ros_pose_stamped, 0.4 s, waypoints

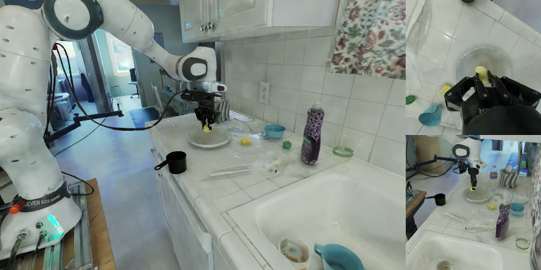R 631 42 299, -2 1 -100, -31 95 1, 29. Camera 165 -692 630, 47 79 -39, 84 -53 -6
pose: {position: {x: 0.6310, y: 0.0418, z: 0.2989}, orientation: {x: 0.155, y: -0.988, z: -0.006, w: 0.011}}
gripper: {position: 0.0287}

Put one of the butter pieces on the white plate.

pose: {position: {x: 0.6494, y: 0.0849, z: 0.2645}, orientation: {x: 0.149, y: -0.989, z: 0.001, w: 0.003}}
gripper: {position: 0.0289}
